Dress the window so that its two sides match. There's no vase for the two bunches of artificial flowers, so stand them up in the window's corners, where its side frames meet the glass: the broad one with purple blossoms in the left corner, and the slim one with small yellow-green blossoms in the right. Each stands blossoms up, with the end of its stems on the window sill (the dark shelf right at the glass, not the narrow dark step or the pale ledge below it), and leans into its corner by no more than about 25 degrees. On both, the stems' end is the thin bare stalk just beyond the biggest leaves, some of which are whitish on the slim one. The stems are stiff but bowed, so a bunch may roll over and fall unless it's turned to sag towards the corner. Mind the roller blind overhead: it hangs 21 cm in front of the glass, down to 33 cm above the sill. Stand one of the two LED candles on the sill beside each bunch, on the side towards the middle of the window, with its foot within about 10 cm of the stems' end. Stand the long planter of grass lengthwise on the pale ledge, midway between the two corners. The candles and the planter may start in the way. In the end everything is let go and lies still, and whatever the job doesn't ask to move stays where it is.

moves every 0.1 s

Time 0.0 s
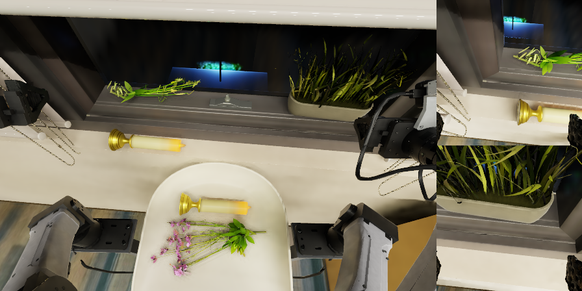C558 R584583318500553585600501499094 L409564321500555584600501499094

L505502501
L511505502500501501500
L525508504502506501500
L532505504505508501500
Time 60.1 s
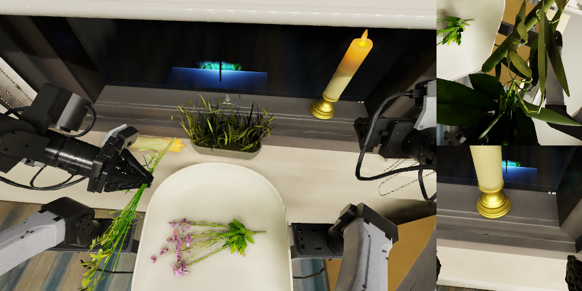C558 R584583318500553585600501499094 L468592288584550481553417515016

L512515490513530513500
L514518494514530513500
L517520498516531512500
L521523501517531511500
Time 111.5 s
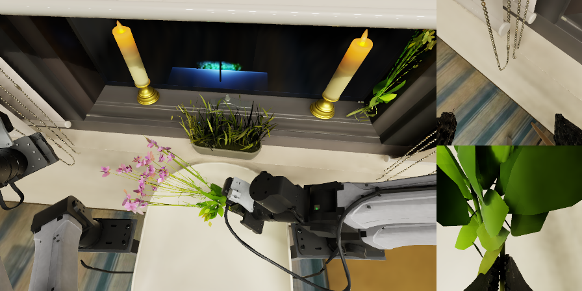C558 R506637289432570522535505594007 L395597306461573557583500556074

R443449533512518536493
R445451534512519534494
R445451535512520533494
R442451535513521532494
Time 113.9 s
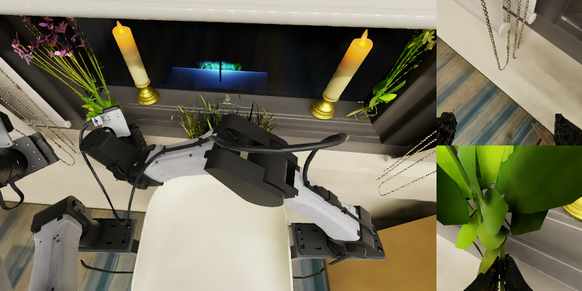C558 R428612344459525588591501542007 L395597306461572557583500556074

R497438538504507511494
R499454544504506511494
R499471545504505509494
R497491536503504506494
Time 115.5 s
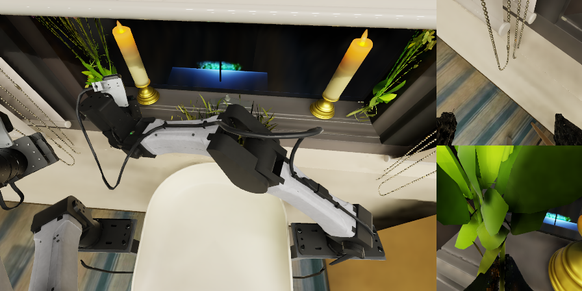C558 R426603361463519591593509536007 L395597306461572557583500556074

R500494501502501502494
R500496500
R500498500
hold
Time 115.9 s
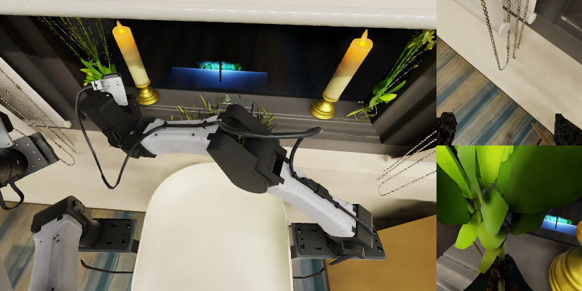C558 R426602362463517591593510536007 L395597306461572557583500556074

hold
hold
R500502499
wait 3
R499501502
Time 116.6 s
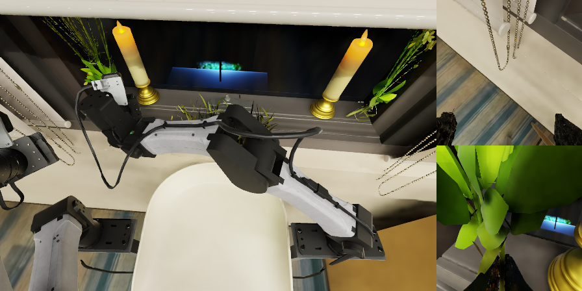C558 R426602362464517592593510535007 L395597306461572557583500556074

R498502505
R498502505
R499503507499499500494
R500505510
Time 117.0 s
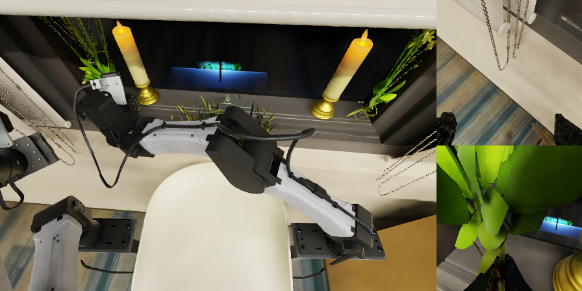C558 R425601362463516592593511535007 L395597306461572557583500556074

R499504512
R498505512
R498506508498498498494
R497508506497497497494
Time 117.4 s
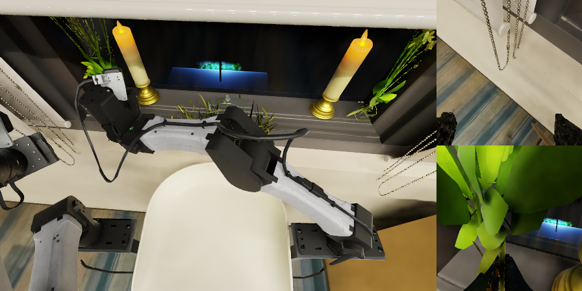C558 R425600366465514593593513533007 L395597306461572557583500556074

R496510506497496497494
R496510508497497497494
R497512510497497497494
R498514507497497497494
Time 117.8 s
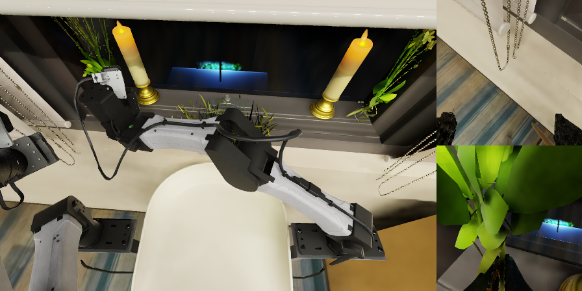C558 R424600368464513592593514534007 L395597306461572557583500556074

R499517506497497496494
R500519506497497496494
R501521506497498496494
R501521505497498497494
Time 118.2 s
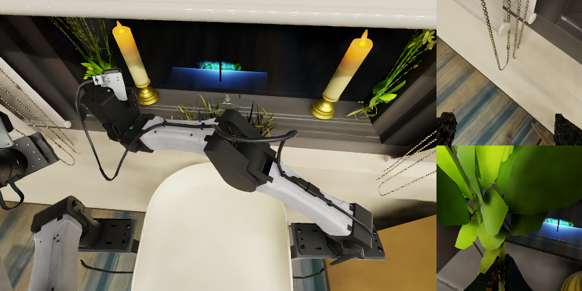C558 R424603368464514592593513535007 L395597306461572557583500556074

R501519505497498498494
R502519505497498498494
R502520505497498498494
R502521505497498498494
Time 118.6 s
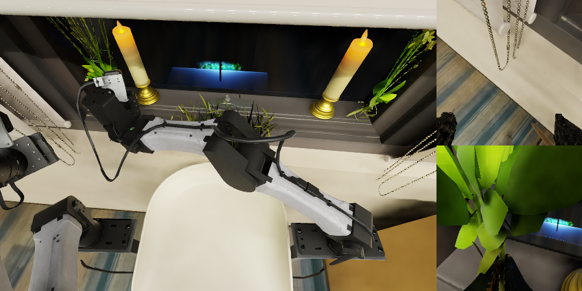C558 R423604368464515592593512535007 L395597306461572557583500556074

R502523505497498498494
R502525505497498498494
R503525505497498498494
R503523504497498499494
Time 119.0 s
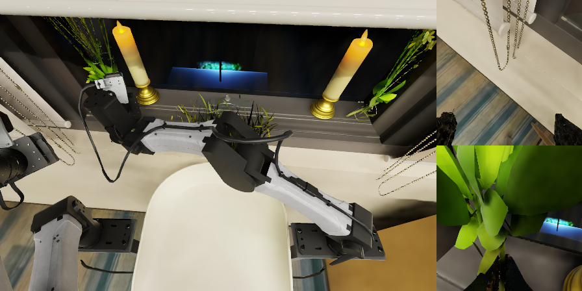C558 R423606368463515592593512535007 L395597306461572557583500556074

R503521504497498499494
R503519504497499499494
R503517504497499499494
R503517504497499499494
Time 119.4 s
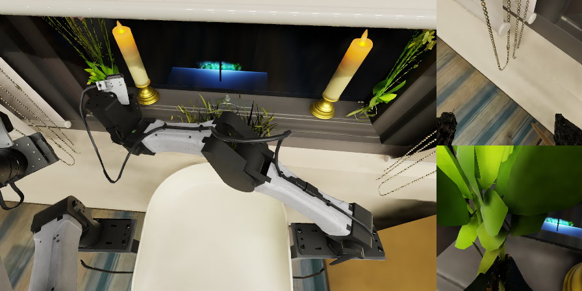C558 R423607368463515592593512535007 L395597306461572557583500556074

R502517504497498499494
R502516504497499499494
R503513504
R500500500500500500493
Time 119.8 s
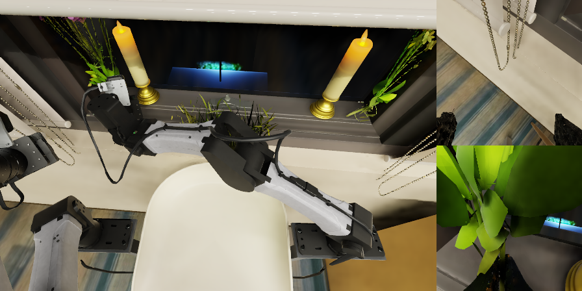C558 R423608368462516591592512537007 L395597306461572557583500556074

hold
hold
hold
R501500500500500500520
R500500500500500500520
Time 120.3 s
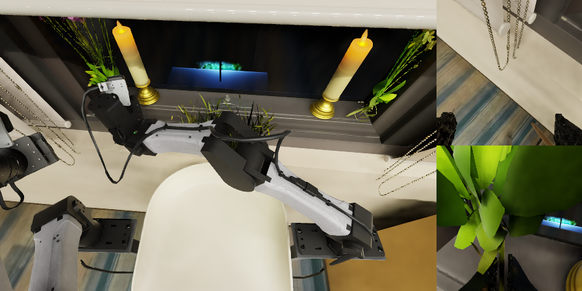C558 R423608368462516591592513537011 L395597306461572557583500556074

R500500500500500500514
R498499497
R498498497
R498499497
R498499498
R499498498
R499498498
R499499498
R499499498
R499499498
R501499494
R503499489
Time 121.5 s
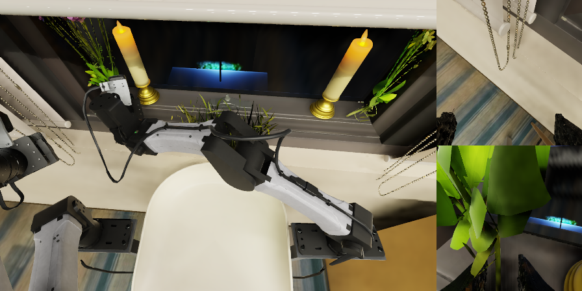C558 R423609369462515591592514537026 L395597306461572557583500556074

R507499483
R511499478
R514496468499501497513
R517492461500501499513
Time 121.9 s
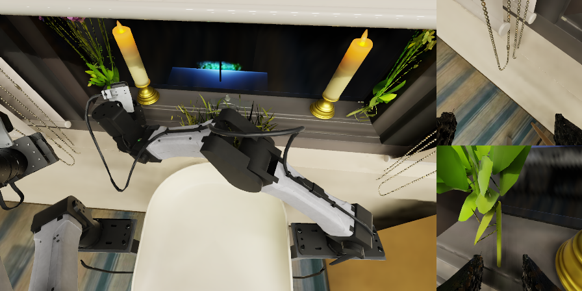C558 R426610362460516590592512538035 L395597306461572557583500556074

R521487455500502500525
R523481452500503502519
R521474457501503504521
R518459463503503509512
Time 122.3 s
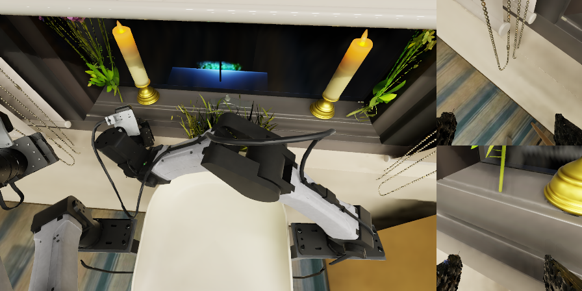C558 R432618348461523589592503539062 L395597306461572557583500556074

R513449474504504512511
R511448482504504513506
R508454490503504512500
R507462495503503510500
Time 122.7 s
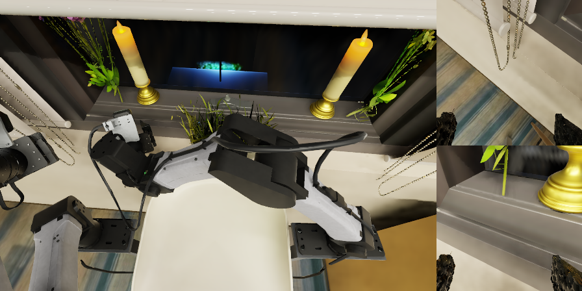C558 R435613341461521590592505538073 L395597306461572557583500556074

R505466497502503509500
R504466497502503509500
R503466498502502509500
R503465498502502509500
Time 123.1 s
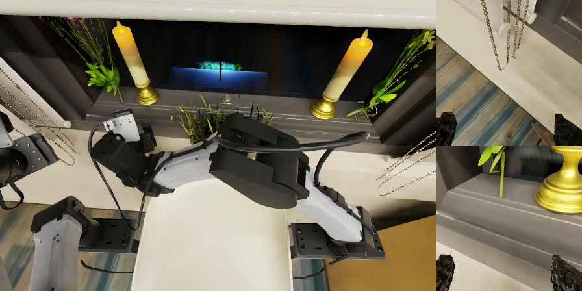C558 R435612341462520591593507537073 L395597306461572557583500556074

R502469497502501508500
R501477498502501506500
R500490498501501503500
R500502499
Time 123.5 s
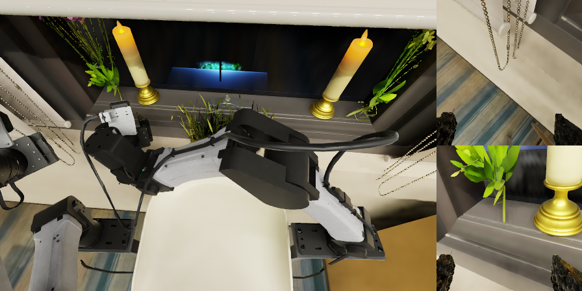C558 R435603340462515591592513536073 L395597306461572557583500556074

R500506500
R500507501
R500506501
R500506501
R500506500
R500506500
R500506500
R500506501
R500506500
R500505500
R500505500
R500505500
R500505500
R500505500
R500505500
R500505500
R500504500
R500504500
R500504500
R500504500
R500503501
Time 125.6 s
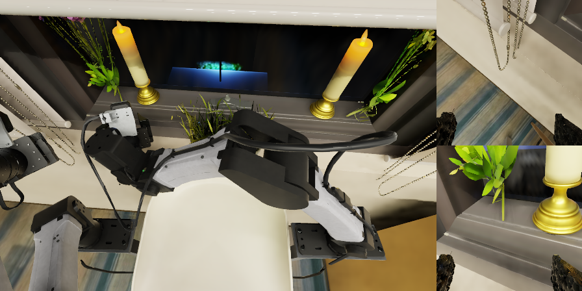C558 R436604340463515592592513536073 L395597306461572557583500556074

hold
hold
hold
hold
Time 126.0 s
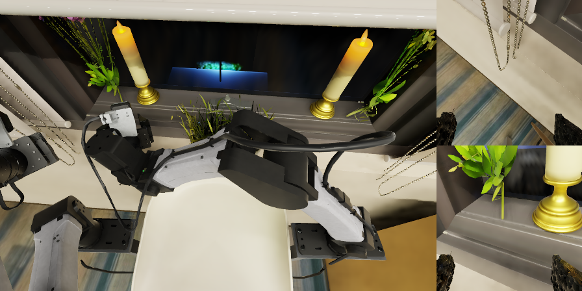C558 R436604340463515591593512536073 L395597306461572557583500556074

done
